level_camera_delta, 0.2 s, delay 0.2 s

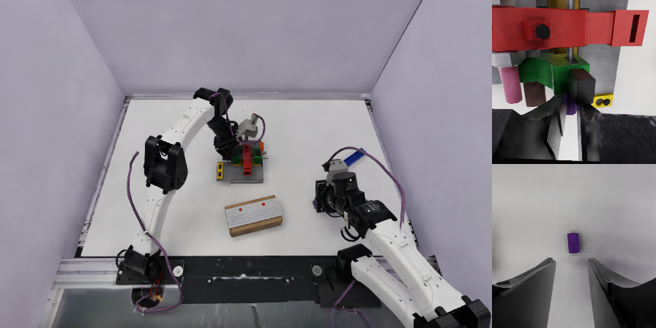R 261 766 319, -9 76 64, 99 1 13, 35. L -56 776 496, 45 86 -24, 2 -28 -96, 14. Camera 853, 1 86 51, 100 -1 0

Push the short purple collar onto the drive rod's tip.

R499519506499497499499 L501497502502500499486
